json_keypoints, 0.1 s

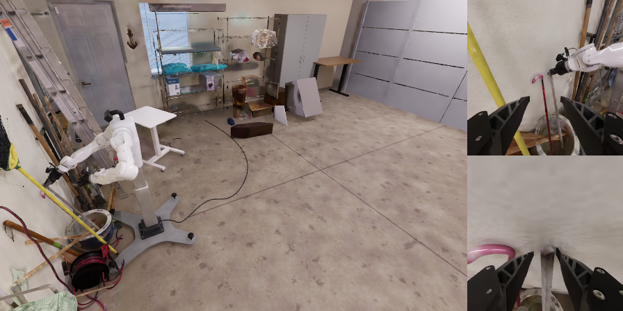R 662 -116 774, 83 13 -55, 13 -99 -4, 44. L 374 135 898, 78 -55 -31, -58 -82 -1, 59. Camera -158 1796 1974, -34 -77 -54, -92 40 0
{"right": {"points": [562.3, -131.8, 839.9, 657.5, -84.5, 775.6, 665.8, -148.0, 773.2]}, "left": {"points": [281.0, 200.1, 935.1, 351.5, 102.2, 897.5, 397.2, 167.1, 898.0]}}

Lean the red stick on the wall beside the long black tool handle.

{"right": {"points": [536.2, -134.5, 855.7, 631.1, -85.5, 791.3, 639.8, -152.6, 788.7]}, "left": {"points": [281.0, 200.2, 935.1, 351.4, 102.1, 897.6, 397.3, 167.2, 897.9]}}
